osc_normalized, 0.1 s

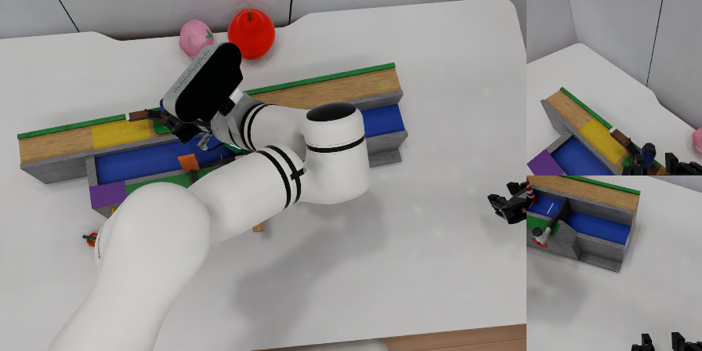R 291 -315 171, 32 14 -94, 41 -91 0, 28. L 468 135 198, 46 54 -71, 76 -65 0, 28. Camera 165 48 932, 25 -3 -97, -12 -99 0

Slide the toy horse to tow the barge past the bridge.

[0.000, 0.000, 0.000, 0.000, 0.000, 0.000, 0.11, 0.017, 0.013, -0.018, 0.000, -0.006, -0.014, 0.09]
